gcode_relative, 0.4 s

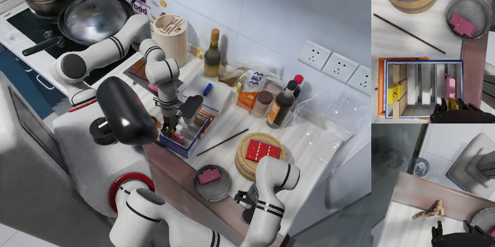R 312 -272 72, 1 9 -100, -64 77 6, 49. L 225 89 87, 0 0 -100, -88 -47 0, 29. Camera 9 -397 978, 27 46 -84, 86 -50 0

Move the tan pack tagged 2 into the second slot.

T1 G91 G1 X4.4 Y-14.8 Z-1.9 A-4.1 B0.3 C4.3 S49.7
T2 G91 G1 X-0.2 Y-0.4 Z-0.6 A-0.1 B0.0 C0.2 S30.1
